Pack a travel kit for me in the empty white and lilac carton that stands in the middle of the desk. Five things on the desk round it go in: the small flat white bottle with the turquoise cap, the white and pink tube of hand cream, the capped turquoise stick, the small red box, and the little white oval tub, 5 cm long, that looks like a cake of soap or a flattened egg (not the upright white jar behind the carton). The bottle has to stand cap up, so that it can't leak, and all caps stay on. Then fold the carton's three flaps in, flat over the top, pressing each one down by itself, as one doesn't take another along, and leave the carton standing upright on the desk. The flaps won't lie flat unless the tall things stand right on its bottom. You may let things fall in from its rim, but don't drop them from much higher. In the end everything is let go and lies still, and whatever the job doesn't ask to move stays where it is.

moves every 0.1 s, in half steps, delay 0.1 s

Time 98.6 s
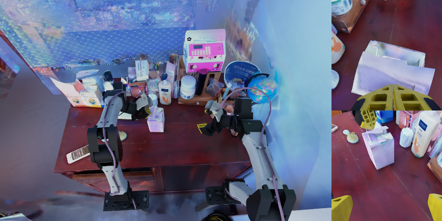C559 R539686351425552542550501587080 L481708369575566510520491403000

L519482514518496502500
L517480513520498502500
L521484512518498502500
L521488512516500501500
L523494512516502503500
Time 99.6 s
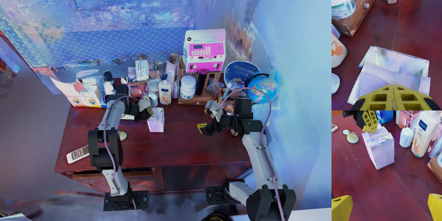C559 R539686351425552542550501587080 L483709370576563515524495403000

L516504505507502509500
L516504505507504509500
L516504505507504509500
L514504503507502509500
L514504503507502509500
L514504505507502509500
L514504503507502509500
L514504503507502509500
L514504503507502509500
L514504503507502509500
L502476502507504509500
L488448499507502509500
L462420493507502509540
L439396489512502505540
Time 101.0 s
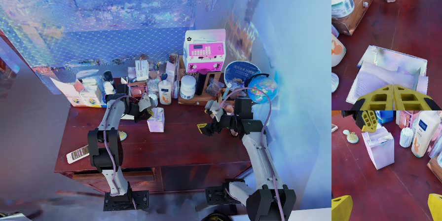C559 R539686351425552542550501587080 L482707369575565513523493403015

L415390481512502503540
L404400468510504501540
L433424466508506501533
L465448469506508499514
L490462475508510499500
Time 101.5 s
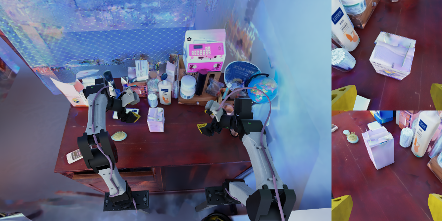C559 R539686351425552542550501587080 L464694366573566516526495404079

L495464486510508499500
L494462496514506501500
L488460501514502501500
L486460501514502501500
L492464503514502501500
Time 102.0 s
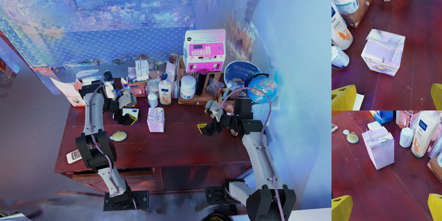C559 R539686351425552542550501587080 L462692363574566512522493403080

L498468504514502501500
L502470504514502501500
L501472506514500501500
L501472506514500501500
L501472506514500501500
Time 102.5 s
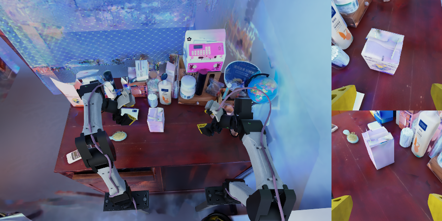C559 R539686351425552542550501587080 L462692363574566512522493403080

L501472506514500501500
L501474506512500501500
L502476504510500501500
L502480502508500501500
L502486500506500499500
L502492500
